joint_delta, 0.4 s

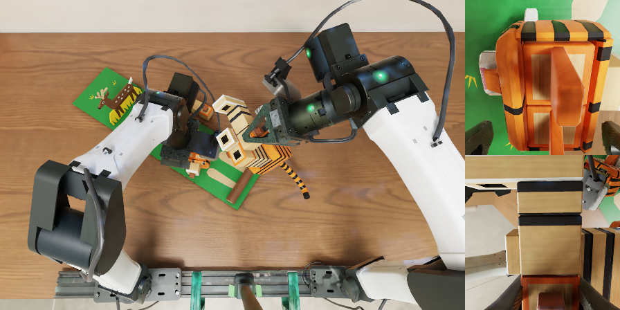R joints 23 94 93 -72 -49 15, 266 -9 299, -8 77 -64, 21 -61 -76, 31. L joints -18 105 72 -54 0 84, 323 152 77, 4 -1 -100, -98 19 -4, 76. Camera 65 33 784, 33 -1 -95, -1 -100 0

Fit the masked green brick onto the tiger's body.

R500499506497499497469 L498505494501499498499
